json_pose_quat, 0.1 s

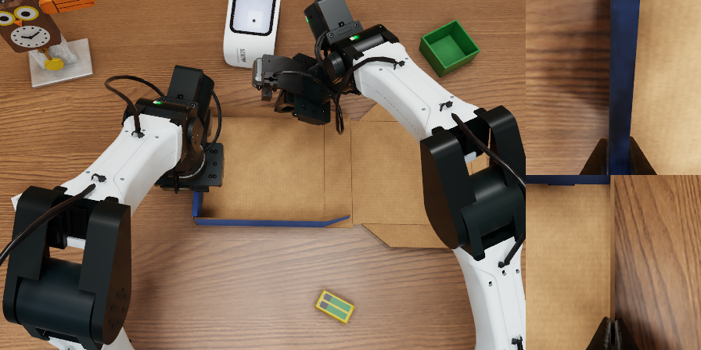R 448 37 44, 4 58 -81, 100 -4 2, 3. L 327 174 35, 5 -2 -100, -2 -100 2, 9. Camera 35 39 905, 32 3 -95, -1 -100 -4
{"right": {"position": [0.448, 0.037, 0.044], "rotation": [0.205, -0.686, -0.661, -0.226], "gripper": 0.003}, "left": {"position": [0.327, 0.174, 0.035], "rotation": [0.008, 1.000, -0.008, 0.023], "gripper": 0.009}}

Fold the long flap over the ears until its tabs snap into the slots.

{"right": {"position": [0.444, 0.043, 0.046], "rotation": [0.201, -0.688, -0.659, -0.225], "gripper": 0.000}, "left": {"position": [0.327, 0.176, 0.034], "rotation": [-0.001, 1.000, -0.012, 0.018], "gripper": 0.000}}
